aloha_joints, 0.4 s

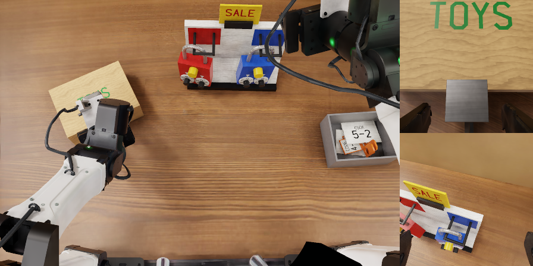R joints 10 85 93 -45 -5 -4, 419 -163 358, 77 22 -60, 27 -96 0, 90. L joints -12 82 33 -9 -23 -31, 320 245 73, 57 27 -78, 43 -90 1, 54. Camera 12 24 910, 33 0 -94, -2 -100 -1
[-0.218, 1.434, 0.578, -0.153, -0.398, -0.546, 0.60, 0.170, 1.488, 1.615, -0.778, -0.079, -0.068, 0.99]

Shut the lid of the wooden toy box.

[-0.278, 1.272, 0.618, -0.350, -0.419, -0.597, 0.60, 0.170, 1.488, 1.615, -0.778, -0.079, -0.068, 1.00]
